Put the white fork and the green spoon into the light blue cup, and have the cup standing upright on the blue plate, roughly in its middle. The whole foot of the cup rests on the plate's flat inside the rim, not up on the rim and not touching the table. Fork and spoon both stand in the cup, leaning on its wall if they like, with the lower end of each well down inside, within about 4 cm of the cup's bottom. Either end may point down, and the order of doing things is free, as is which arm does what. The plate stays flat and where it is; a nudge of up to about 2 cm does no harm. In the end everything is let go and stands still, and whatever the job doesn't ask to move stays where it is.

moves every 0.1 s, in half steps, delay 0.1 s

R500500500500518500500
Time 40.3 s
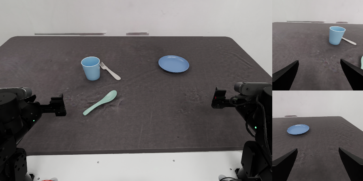C543 R579592353504523597600500496088 L430598348502530595600496499088

R500500500500536500500
R510496500502554499500
R517490500506560501500
R517480500510558503500
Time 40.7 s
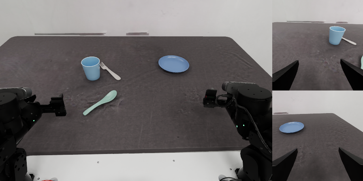C543 R577594353527526593596495473088 L430598348502530595600496499088

R513480501511556505500
R481486508506548505500
R453490514505540506500
R429496522499494508500
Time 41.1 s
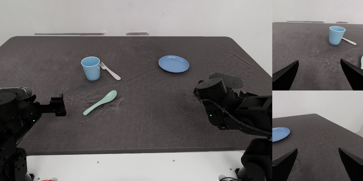C543 R573591356553526581584496446088 L430598348502530595600496499088

R418500523496452508500
R403496533492426506500
R397494535488416501500
R397496532488414497500
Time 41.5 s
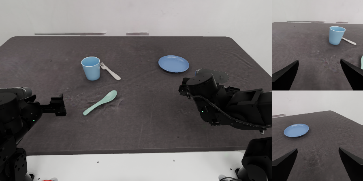C543 R557591361518532593598502480088 L430598348502530595600496499088

R393500530486414495500
R380500532484416495500
R368496536484416495500
R361496537483428493500
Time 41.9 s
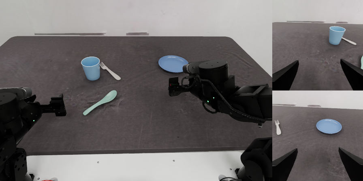C543 R537592367471543586595501531088 L430598348502530595600496499088

R358498536483440490500
R361500537482456488500
R365504536481464487500
R368506536481472484500
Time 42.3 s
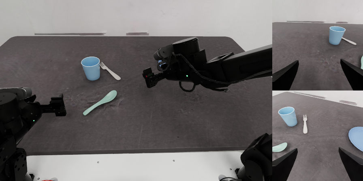C543 R510590376450554568581501559088 L430598348502530595600496499088

R370508535483476483500
R371510534483480483500
R374512534483482483500
R380514532484484485500
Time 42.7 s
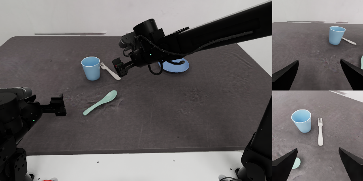C543 R484589385447564555573501569088 L430598348502530595600496499088

R383516530485486486500
R412518522489490488500
R439518512491492491500
R472518506495496494500
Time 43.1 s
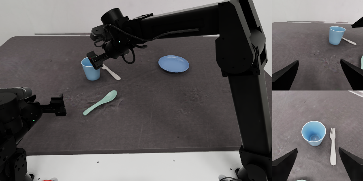C543 R466590390448570548568501573088 L430598348502530595600496499088

R490516500
R496514498
R496510498
R496510498
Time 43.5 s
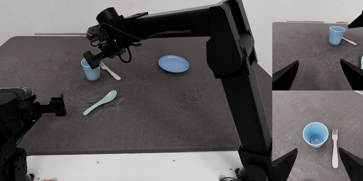C543 R465591390448571547568501574088 L430598348502530595600496499088

R497508500
R498506501
hold
hold
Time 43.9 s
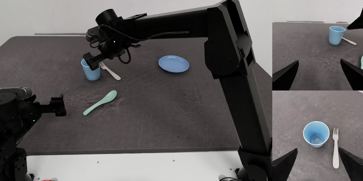C543 R465592390448572546567500574088 L430598348502530595600496499088

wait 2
R486512508
R475526516
R462546525
R455556533
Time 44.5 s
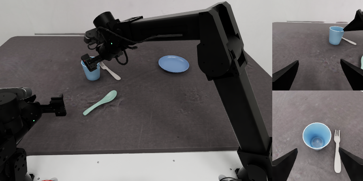C543 R460596393448572546567500574088 L430598348502530595600496499088

R461548528
R470538524
R478524518
R483522515
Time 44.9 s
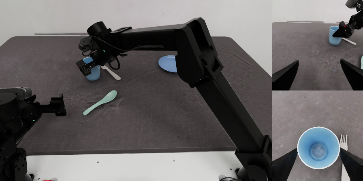C543 R453605398448572546567500574088 L430598348502530595600496499088

R493514507497502500468
R498508501497502500468
R500502500498502501481
R501502502500500500485
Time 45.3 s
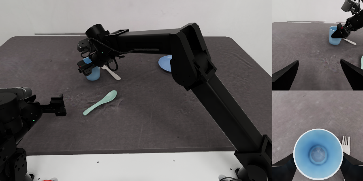C543 R452606399448572546567500574071 L430598348502530595600496499088

R501500502500500500485
R501500502500502500485
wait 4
R504476502
R510452503
R552442514500508500490
R595442525500514500490
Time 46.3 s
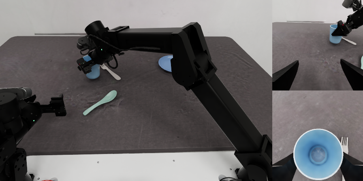C543 R455601399449573546568500574071 L430598348502530595600496499088

R627462539501520502490
R635482540501522502490
R632492535501524502490
R629490535502524503490
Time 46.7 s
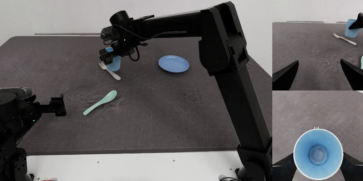C543 R482598406458574553578500562071 L430598348502530595600496499088

R627486536505524504490
R629488538504524502490
R631490538504526502490
R632490535504526502490
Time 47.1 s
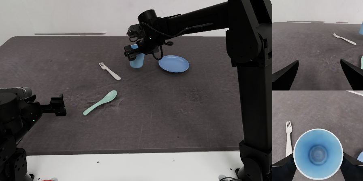C543 R508597413467573560588500548071 L430598348502530595600496499088

R631490534503526500490
R631490534503528500490
R627494532501526502490
R623496530501526502490
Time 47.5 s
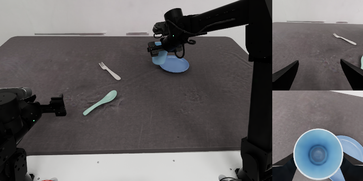C543 R534597420479573565595500530071 L430598348502530595600496499088

R587504521503518500490
R554512513504510502490
R518506504
hold
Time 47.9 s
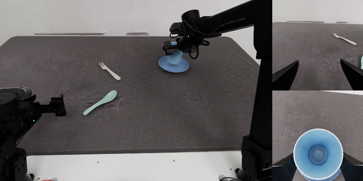C543 R547600423486573567598500520071 L430598348502530595600496499088

R497496500
R497496500
R497498500
R497496500
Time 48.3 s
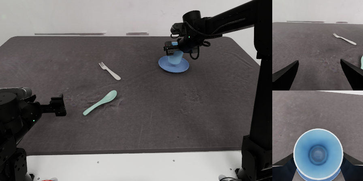C543 R547599424485572568598500521071 L430598348502530595600496499088

hold
hold
R498510501
R498524504
R499528506
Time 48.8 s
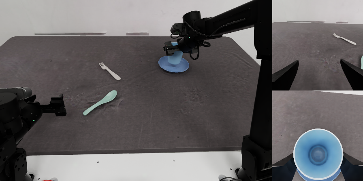C543 R547601424485572568598501521071 L430598348502530595600496499088

R500528503
R500520503
R500518503
R500514500499500498517
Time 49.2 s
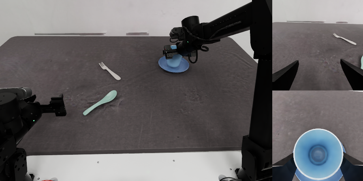C543 R547604424485572568598501521071 L430598348502530595600496499088

R500510500499500498517
R500506500499500498513
R500506500
R502506499
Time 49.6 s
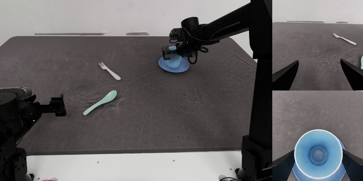C543 R547605424485572568598501521086 L430598348502530595600496499088

R502506499
R503504500
hold
hold
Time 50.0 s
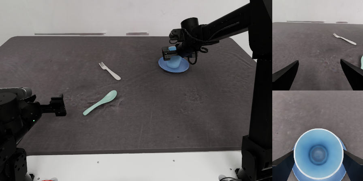C543 R547606424485572567598501521087 L430598348502530595600496499088

hold
hold
R504484485 L500500500498486501494
R506470471 L501500502498472501494
R520446449501502502500 L500494503494448502490
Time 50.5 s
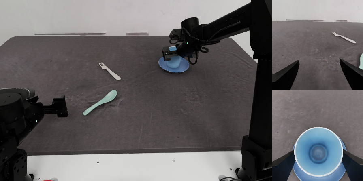C543 R547603422485572567598500521087 L432600347497533594600498503083

R530432432 L501486504490430500493
R551432424500510500500 L511472509486472501490
R568438424499518498500 L524476512479522495493
R585452426497524500500 L537496507464558501490
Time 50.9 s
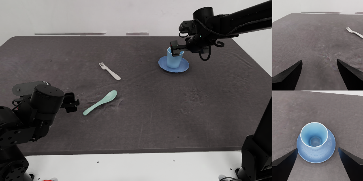C543 R555590408489571569599500517087 L434600348482546587598502520070

R596460431498526501500 L545502504460572509493
R596466438498524501500 L551502502455572516490
R588468441498520501500 L554500503451568521493
R564478456498512501500 L557500503446558524490
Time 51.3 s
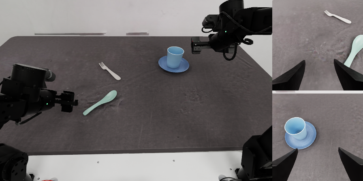C543 R574581397500571570600500500087 L443601349511571570597509476057

R544486466498506501500 L554502503441550528493
R518496480 L553502501440544529490
R503498490 L552502500438542530493
L553502498440540529495
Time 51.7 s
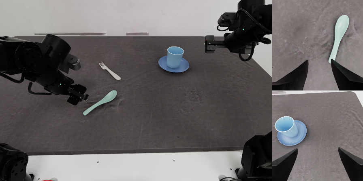C543 R580580393503572570600500497087 L453602351511594533583510445045

L552502497441538528500
L543502494455530520500
L533502494466522515500
L518498494481512508500
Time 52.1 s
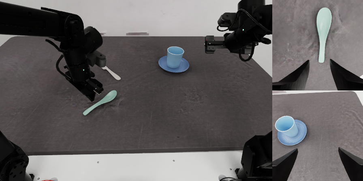C543 R580580393502572570600500497087 L462603351500600502570502428043

L506496495492506503500
L500494497
L502496499
L503496500
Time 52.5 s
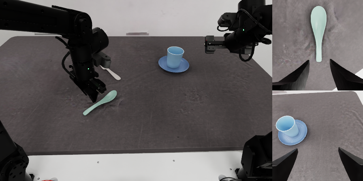C543 R580580392502572570600500497087 L463604350498600499568501427043

L503496500
hold
hold
hold
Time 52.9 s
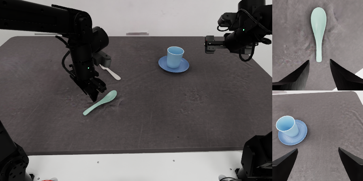C543 R580580392502572570600500497087 L463603351499600499568500426043

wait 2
L501518502
L502536503
L504556505
L506566508
L506556508
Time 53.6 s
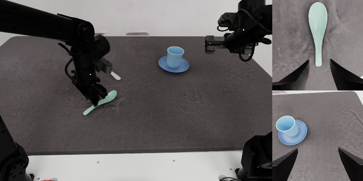C543 R580580392502572570600500497087 L463612350498600498568500426043

L506540508
L505526506502500496493
L502524503500500497493
L500514503500500500467
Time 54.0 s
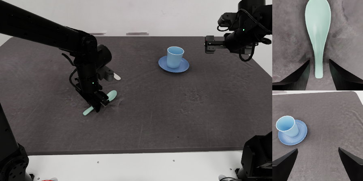C543 R580580392502572570600500497087 L464618351499600498567499426037

L498508501500500500470
L499506498500500500484
L499506498500500500492
L499504498500500500492
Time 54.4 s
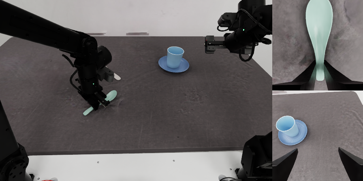C543 R580580392502572570600500497087 L464619352499600499567500426015

L499506498500500500492
L499500498
L499494498
L499494498
L499494498
L500496500
L500496500
L500494500
L500494500
L500496500
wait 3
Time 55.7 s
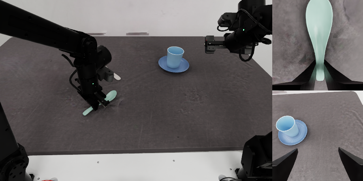C543 R580580392502572570600500497087 L464618351499600499567500426015

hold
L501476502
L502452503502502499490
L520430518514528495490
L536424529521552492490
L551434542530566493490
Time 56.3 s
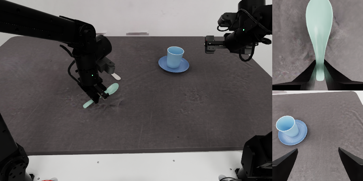C543 R580580392502572570600500497087 L468606355503600506556503417004

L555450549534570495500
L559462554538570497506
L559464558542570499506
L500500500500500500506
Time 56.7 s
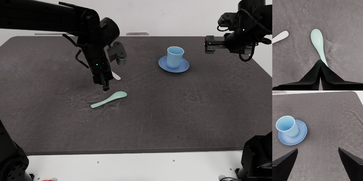C543 R580580392502572570600500497087 L479598363513596524515522404001

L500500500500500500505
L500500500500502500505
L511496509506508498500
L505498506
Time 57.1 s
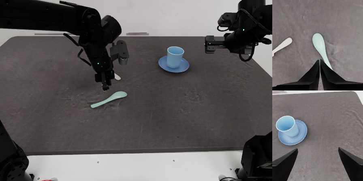C543 R580580392502572570600500497087 L478598363513596523515521404003

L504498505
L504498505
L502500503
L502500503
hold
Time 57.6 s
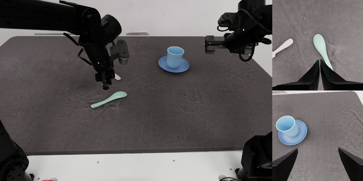C543 R580580392502572570600500497087 L479598363513596524515522404003

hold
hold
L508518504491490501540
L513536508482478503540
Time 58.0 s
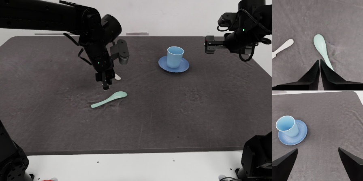C543 R580580392502572570600500497087 L479598364513596524517521404018

L515552507470462507540
L515554504464452511521
L514558502465452513508
L508560497468454513500
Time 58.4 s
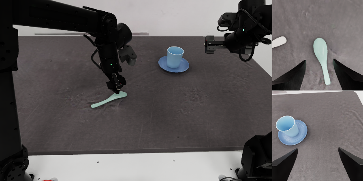C543 R580580392502572570600500497087 L483608367503600507540505408058

L504552495480470510500
L502542496491486504500
L500532497
L500530497
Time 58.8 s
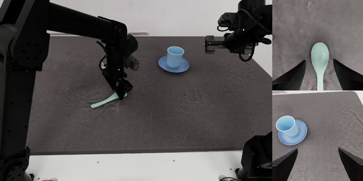C543 R580580392502572570600500497087 L484617367499600500551500414058

L500528497
L498526497
L498520497
L498518497
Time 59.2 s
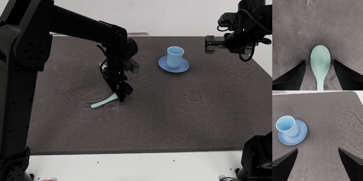C543 R580580392502572570600500497087 L484619367500600500551500414058

L498518497
L498518497
L498518497
L498518497
L498518497
L498518497
L498518497
L498518497
L498518497
L498518497
L498518497
L499510498498500501492
L499502498498500501492
L499504496497500502462
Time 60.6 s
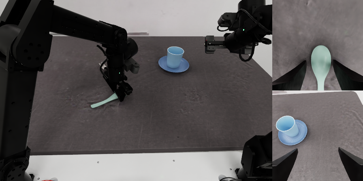C543 R580580392502572570600500497087 L484619368499600501551501414051

L498504494497500502465
L498504494497500502480
L496504495497500502482
L496504495497500502482
